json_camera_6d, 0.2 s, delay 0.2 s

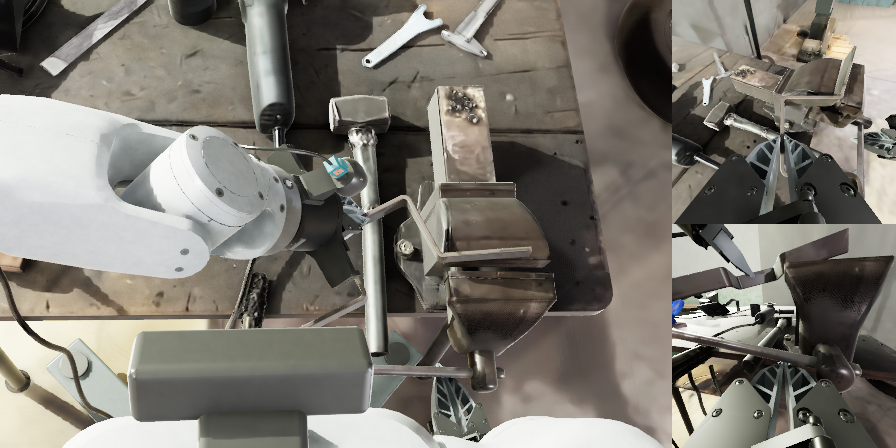R 115 165 819, -23 -83 50, 97 -15 19, 0. L 21 -3 758, 53 2 85, 44 84 -30, 5. Camera 847, 12 -39 -91
{"right": {"position": [0.115, 0.165, 0.819], "rotation": [0.085, -0.530, -0.844, 0.970, -0.149, 0.191], "gripper": 0.000}, "left": {"position": [0.021, -0.003, 0.758], "rotation": [0.726, -0.534, -0.433, 0.444, 0.845, -0.299], "gripper": 0.005}}

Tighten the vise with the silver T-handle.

{"right": {"position": [0.160, 0.139, 0.771], "rotation": [0.087, -0.515, -0.853, 0.970, -0.152, 0.190], "gripper": 0.000}, "left": {"position": [0.022, -0.003, 0.761], "rotation": [0.731, -0.533, -0.426, 0.442, 0.846, -0.299], "gripper": 0.000}}
